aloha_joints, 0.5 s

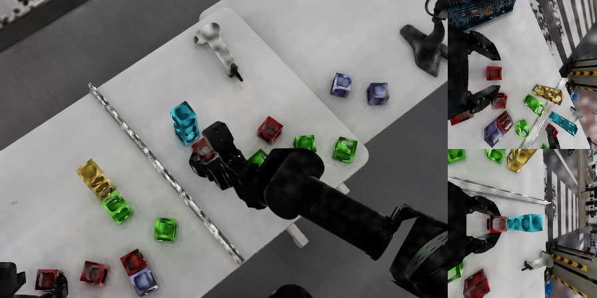R joints -5 -20 18 -95 -41 40 -29, 513 -225 42, 70 -4 -72, -6 -100 0, 44. L joints -38 55 -60 -90 50 35 -9, 503 237 68, 44 -38 -81, -66 -75 -1, 73. Camera 153 16 1167, 28 -23 -93, -64 -77 0
[-0.657, 0.954, -1.050, -1.575, 0.867, 0.604, -0.165, 0.76, -0.089, -0.357, 0.319, -1.662, -0.708, 0.691, -0.515, 0.46]

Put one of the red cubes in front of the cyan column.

[-0.632, 0.874, -1.086, -1.419, 0.801, 0.507, -0.206, 0.31, -0.107, -0.343, 0.335, -1.594, -0.691, 0.663, -0.493, 0.71]
